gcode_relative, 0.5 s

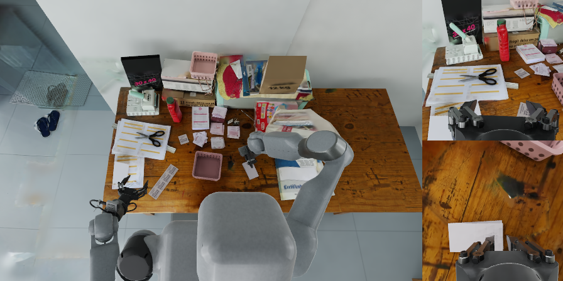R 449 -202 20, 0 0 -100, 93 37 0, 24. L 303 342 208, 80 -19 -56, -24 -97 -1, 89. Camera 35 24 1322, 38 -2 -92, 0 -100 2

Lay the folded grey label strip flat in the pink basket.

T1 G91 G1 X4.2 Y1.9 Z-5.0 A0.0 B0.0 C0.0 S0.0
